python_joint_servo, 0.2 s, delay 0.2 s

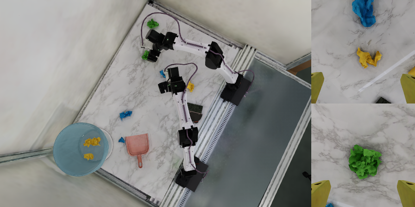R joints 8 135 123 -51 -5 -13, 558 -221 91, 40 12 -91, 28 -96 0, 84. L joints -49 137 129 -66 -4 -9, 350 -96 101, 23 -18 -96, -65 -76 -1, 93. Camera 282 197 1344, 7 -12 -99, -87 -49 0
right.servo_j([0.137, 2.358, 2.138, -0.887, -0.082, -0.228])
right.gripper.move(0.084)
left.servo_j([-0.854, 2.382, 2.259, -1.153, -0.072, -0.149])
left.gripper.move(0.093)

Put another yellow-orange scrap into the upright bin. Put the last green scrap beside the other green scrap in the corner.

right.gripper.move(0.085)
left.servo_j([-0.858, 2.417, 2.288, -1.213, -0.057, -0.149])
